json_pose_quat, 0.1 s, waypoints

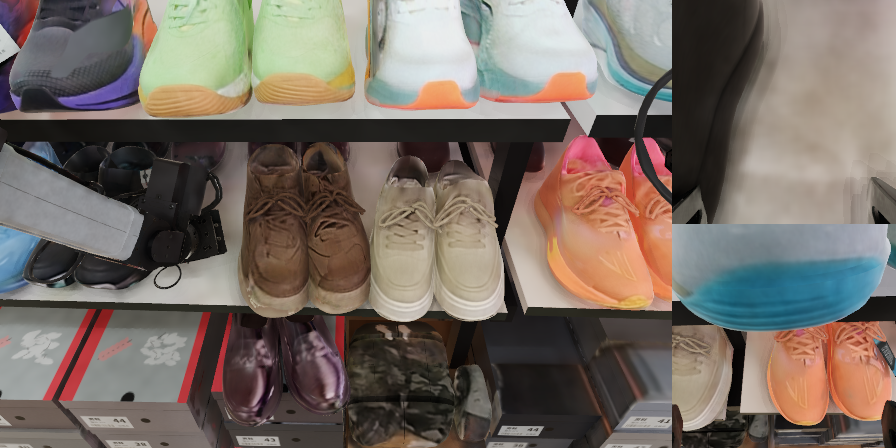R 274 -352 301, 83 1 -56, 0 -100 -1, 98. L 452 253 23, 71 24 -66, 31 -95 -1, 78. Camera -75 -16 546, 73 4 -68, 3 -100 -2
{"right": {"position": [0.274, -0.352, 0.301], "rotation": [0.006, -0.882, 0.004, -0.471], "gripper": 0.098}, "left": {"position": [0.452, 0.253, 0.023], "rotation": [0.069, -0.900, -0.142, -0.407], "gripper": 0.078}}

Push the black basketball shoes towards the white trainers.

{"left": {"position": [0.436, 0.301, 0.013], "rotation": [0.117, -0.894, -0.169, -0.398], "gripper": 0.080}}
